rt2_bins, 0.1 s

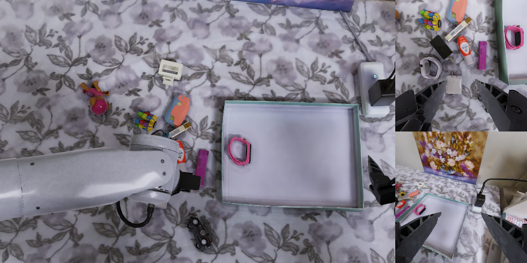R 360 -299 205, 80 22 -56, 28 -96 2, 78. L 324 109 67, 14 -2 -99, -12 -99 1, 56. Camera 97 40 1091, 32 1 -95, 3 -100 0

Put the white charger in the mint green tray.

0 128 128 128 128 128 128 0 127 130 128 128 128 128 70
